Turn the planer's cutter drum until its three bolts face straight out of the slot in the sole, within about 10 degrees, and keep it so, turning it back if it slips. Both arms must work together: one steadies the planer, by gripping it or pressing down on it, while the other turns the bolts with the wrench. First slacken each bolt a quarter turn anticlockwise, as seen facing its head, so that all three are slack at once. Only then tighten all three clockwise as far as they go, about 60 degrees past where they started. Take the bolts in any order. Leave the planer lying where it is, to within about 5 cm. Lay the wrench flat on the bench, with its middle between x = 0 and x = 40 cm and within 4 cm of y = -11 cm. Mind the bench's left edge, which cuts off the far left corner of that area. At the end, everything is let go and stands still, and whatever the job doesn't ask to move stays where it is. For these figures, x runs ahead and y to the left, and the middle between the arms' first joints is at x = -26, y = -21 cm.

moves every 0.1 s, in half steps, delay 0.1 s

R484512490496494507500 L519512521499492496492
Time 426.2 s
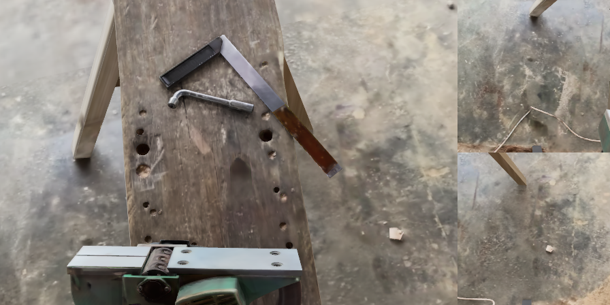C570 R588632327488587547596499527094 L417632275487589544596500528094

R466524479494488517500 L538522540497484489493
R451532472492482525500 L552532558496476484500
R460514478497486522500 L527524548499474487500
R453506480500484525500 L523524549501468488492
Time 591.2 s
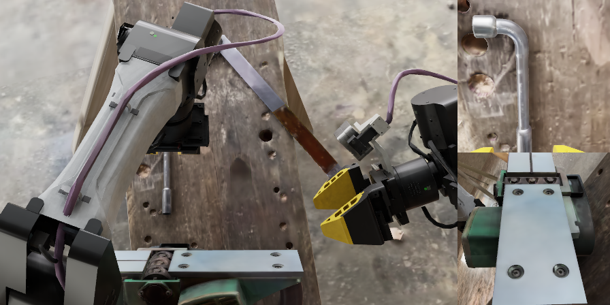C570 R530674291408525470504584555094 L478689318489599498599511506028

R504484491491494504500 L499438498509500504500
R503480495493496504500 L500440500509500504500
R501480496495496505500 L499448498507500504500
R501488496 L497452497507500504500
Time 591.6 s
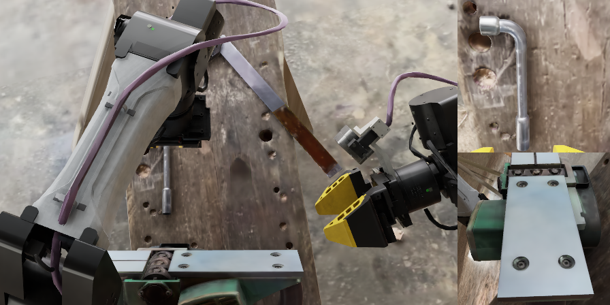C570 R530674289409524467503585552094 L479684319489599500599511507028

R501492496 L495456497507500506500
L495458495507500506500
L496454499509500504500
L496458499507498504500
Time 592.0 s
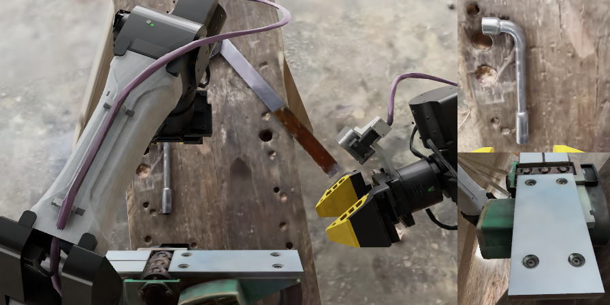C570 R530673289409522465502586550094 L480681319489599502599511507028

L494460499507498504500
L494466499507498504500
L493474496505500505500
L493474496505500505500
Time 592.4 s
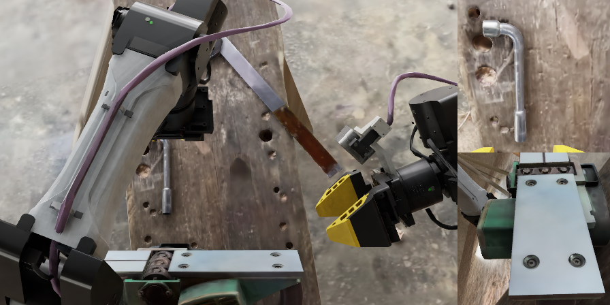C570 R530673289409522465501586550094 L480679320490599503599510507028

L493474496505500505500
L495476497
L496480499
L498488500
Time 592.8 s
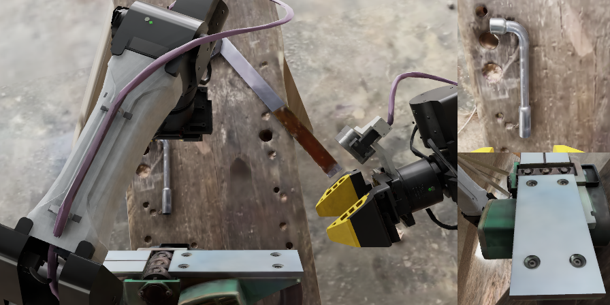C570 R530673289409522465501586551094 L480677319488599504599512507028

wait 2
L502504500
L502504500
L502504500
L502504500
L501504502
L500504502
L500506500
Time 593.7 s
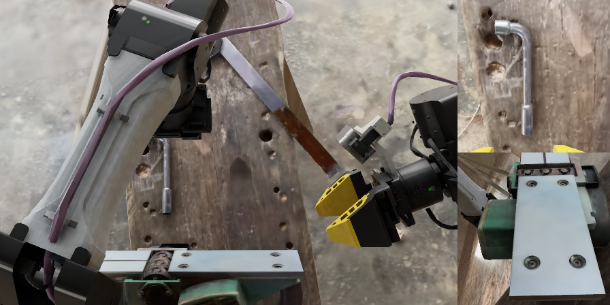C570 R530673289409522465501586551094 L479675319488599506599512507028

L500508500
L500508500
L500508498
L500508500
L500508500
L500508500
L500508500
L500508500
L500508500
L500508500
L500506498
hold
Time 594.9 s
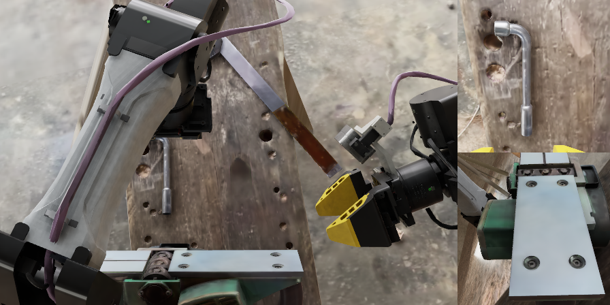C570 R530673289409522466501586551094 L479675319487599506599512507028

hold
hold
hold
hold
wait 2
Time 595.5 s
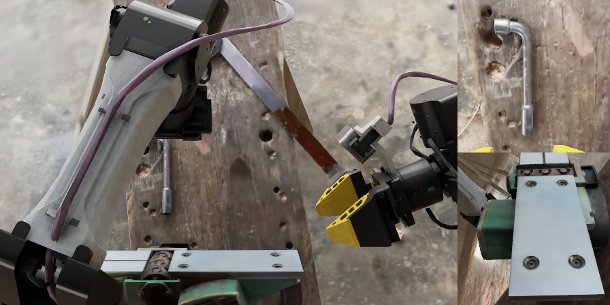C570 R530673289409522466501586551094 L479676319487599505599512507028

done
